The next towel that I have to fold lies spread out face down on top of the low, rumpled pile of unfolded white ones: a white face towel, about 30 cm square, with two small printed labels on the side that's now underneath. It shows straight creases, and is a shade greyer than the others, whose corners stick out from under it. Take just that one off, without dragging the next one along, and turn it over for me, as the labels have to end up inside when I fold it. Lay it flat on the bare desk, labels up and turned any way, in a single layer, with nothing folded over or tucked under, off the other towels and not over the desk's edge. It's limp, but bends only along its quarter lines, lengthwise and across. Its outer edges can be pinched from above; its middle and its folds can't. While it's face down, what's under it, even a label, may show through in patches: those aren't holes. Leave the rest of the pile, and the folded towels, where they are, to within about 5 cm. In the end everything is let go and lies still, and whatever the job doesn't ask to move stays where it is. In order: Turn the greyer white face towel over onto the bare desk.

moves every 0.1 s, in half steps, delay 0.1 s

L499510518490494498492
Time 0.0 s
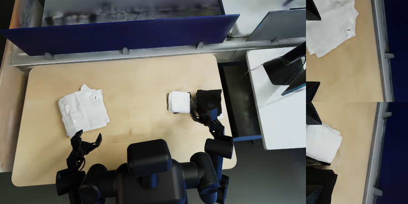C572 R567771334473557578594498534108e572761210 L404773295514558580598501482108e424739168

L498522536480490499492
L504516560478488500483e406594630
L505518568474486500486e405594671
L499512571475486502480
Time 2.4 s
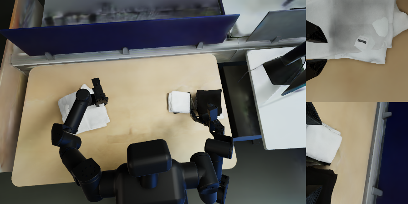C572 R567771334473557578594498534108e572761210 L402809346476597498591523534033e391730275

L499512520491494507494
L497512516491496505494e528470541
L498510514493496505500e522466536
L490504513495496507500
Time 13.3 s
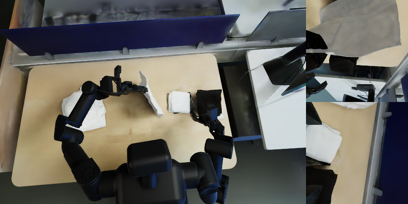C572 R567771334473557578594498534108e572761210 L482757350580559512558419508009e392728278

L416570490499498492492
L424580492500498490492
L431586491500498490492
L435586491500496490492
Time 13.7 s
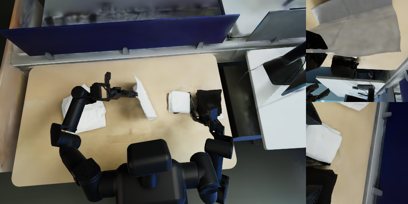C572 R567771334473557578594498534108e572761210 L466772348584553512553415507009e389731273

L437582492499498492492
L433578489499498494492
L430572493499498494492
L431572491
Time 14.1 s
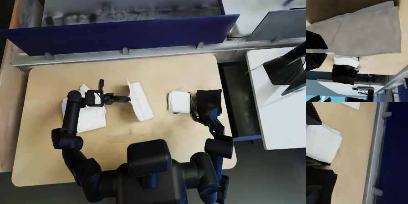C572 R567771334473557578594498534108e572761210 L455787346586549513549413507009e390734272

L431572491e492478509
L427576488500498500492e496480513
L425578486
L434570485
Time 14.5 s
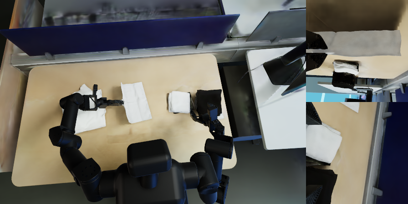C572 R567771334473557578594498534108e572761210 L439803344587547514546412507009e390731274

L443558489497500506492
L447552489496500510492
L453544492498500514492
L456540495498500514492
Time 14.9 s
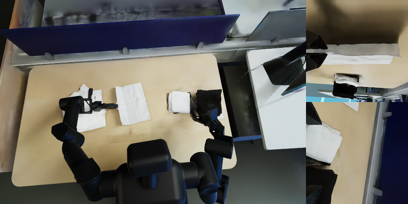C572 R567771334473557578594498534108e572761210 L429814342585552513551414508009e394731278

L464532494498500512492
L470528495498500512492
L476520496498500510492
L484514497499500506492
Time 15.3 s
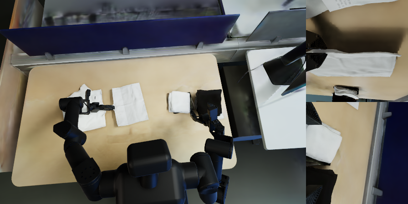C572 R567771334473557578594498534108e572761210 L423819341581557513557418509009e396731279

L492506499
L496504499
hold
hold
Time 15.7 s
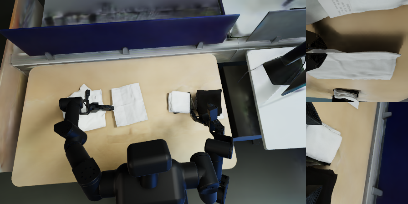C572 R567771334473557578594498534108e572761210 L422820341580559512558419509009e396731280

hold
hold
L500490500499500506492
L500480500498500512492
L502462502497502518492
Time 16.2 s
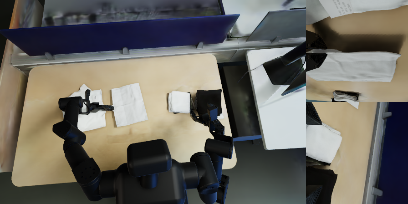C572 R567771334473557578594498534108e572761210 L421819341577563512562422511009e393730278

L504454503496502522492
L511434506498502526492
L511424506497500532492
L521406508496502534492
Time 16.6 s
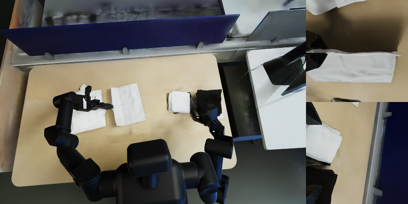C572 R567771334473557578594498534108e572761210 L422811341565575509574434513009e386727273

L525392506496502538492e474474488
L535372508497502530492e467458491
L538358504496502526492e463446492
L551360498495502517492e468446497
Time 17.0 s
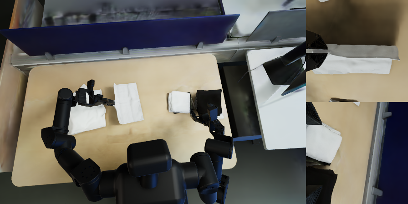C572 R567771334473557578594498534108e572761210 L427796344554584509583445513009e383725272

L563368496494502509492e477450502
L575394498498504502492
L576420504
L580438509501502496492
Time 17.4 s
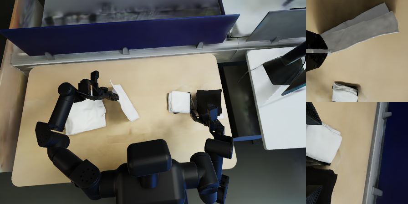C572 R567771334473557578594498534108e572761210 L442772345550586507585449515009e381717273

L591440511501502492492
L595454512502502490492
L601458513504502490493
L605470513504502488492
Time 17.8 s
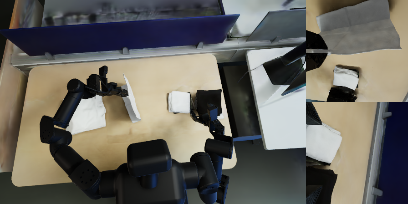C572 R567771334473557578594498534108e572761210 L458763348555583507582445514009e384716277

L609478514504502487493
L607490514502502486493
L610496512500502486493
L609498514501500484493e563544525
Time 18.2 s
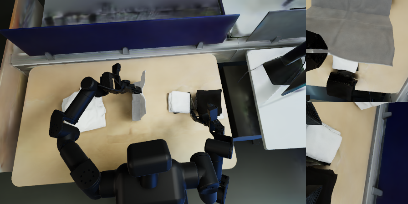C572 R567771334473557578594498534108e572761210 L483759351563577508576436512009e394720284

L607500516503500484492e567546521
L607502514501500484493
L607500516500500486492
L605502515502500486492
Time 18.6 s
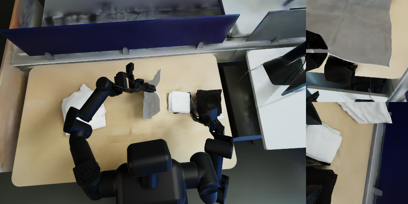C572 R567771334473557578594498534108e572761210 L504759355571570510569429511009e407726289

L605506513502500486493
L594508509500500488492
L582508509500500490492
L559508510499500494492
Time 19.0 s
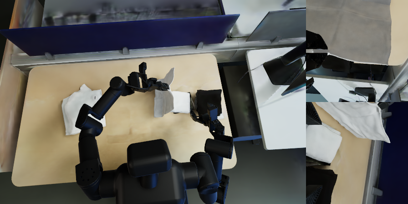C572 R567771334473557578594498534108e572761210 L524760357577563511562422510009e418728292

L546506505499500496492
L530502505
L522502504500500498492
L510502504
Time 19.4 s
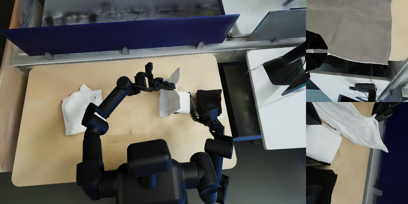C572 R567771334473557578594498534108e572761210 L531761358578561511561421510009e424729294

hold
hold
hold
L490486498
L478472496
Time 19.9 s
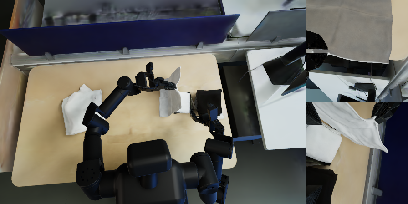C572 R567771334473557578594498534108e572761210 L531761358578562510561421510009e423728294

L460452497
L448442497
L424450494
L409462489
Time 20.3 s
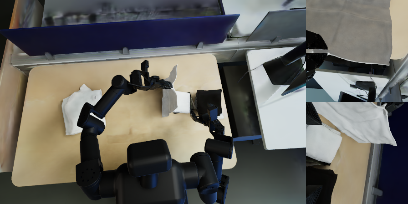C572 R567771334473557578594498534108e572761210 L521751357578561510561421510009e415727292

L395482487502498498492
L395494485
L393502484
L395502485
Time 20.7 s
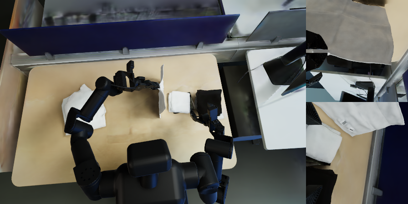C572 R567771334473557578594498534108e572761210 L500749354579561511560421510009e401727285

L397516485500500498492
L399530485501500496493e456518456
L403548488501498494492e467526456
L407560489501496494492
